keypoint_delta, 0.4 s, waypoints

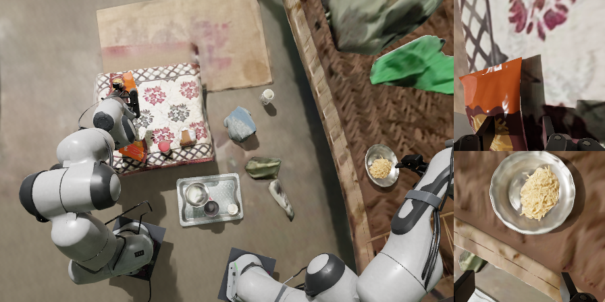R 736 795 38, 0 100 0, 67 0 -74, 85. L -302 1204 423, -4 81 59, 5 59 -81, 51. Camera 1386, 15 98 14, 99 -15 0

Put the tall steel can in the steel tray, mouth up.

R502500501494499501502500497 L501498498500497503501503496
